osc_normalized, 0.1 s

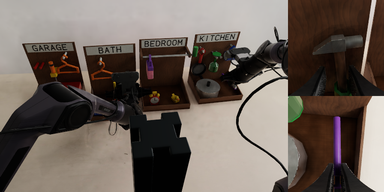R 531 -411 55, 49 9 -87, 18 -98 0, 8. L 530 8 73, 98 4 -19, 4 -100 0, 29. Camera -132 -8 579, 76 -5 -65, -7 -100 0

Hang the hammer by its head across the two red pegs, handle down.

[0.000, 0.000, 0.000, 0.000, 0.000, 0.000, 1.00, 0.000, 0.000, 0.000, -0.003, -0.002, -0.002, 1.00]
